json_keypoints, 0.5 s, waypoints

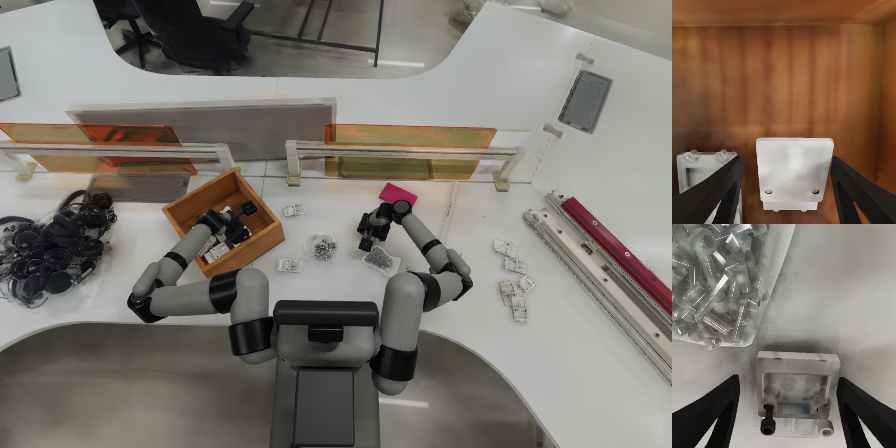R 454 -157 18, 0 -1 -100, 37 93 -1, 61. L 433 316 61, 21 -26 -94, -77 -63 0, 57. Camera -163 -9 1229, 48 -1 -88, 2 -100 2
{"right": {"points": [454.1, -155.8, 138.1, 439.1, -194.5, 18.4, 469.1, -119.0, 17.8]}, "left": {"points": [407.7, 347.5, 173.8, 403.2, 292.1, 60.7, 462.4, 340.6, 60.5]}}

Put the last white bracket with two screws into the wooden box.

{"right": {"points": [454.2, -153.5, 138.3, 439.7, -190.7, 18.3, 468.7, -116.9, 18.2]}, "left": {"points": [408.0, 347.6, 173.7, 403.0, 291.9, 60.7, 463.0, 341.1, 60.4]}}
